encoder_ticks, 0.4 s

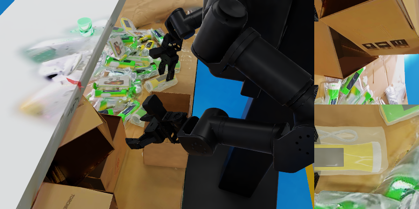R joints -1 -40 40 -102 -2 57 26, 275 -238 28, 12 17 -98, 81 -58 0, 40. L joints 70 23 13 -140 20 12 2, 238 276 256, 81 -13 -58, -16 -99 0, 95. Camera -46 796 1082, 21 -61 -76, -94 -33 0
2038,1593,2502,886,2029,2698,2346,40,2839,2309,2195,451,2281,2188,2070,95

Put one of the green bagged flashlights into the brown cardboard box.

2047,1535,2495,662,2022,2861,2371,0,2839,2309,2195,451,2281,2188,2070,95
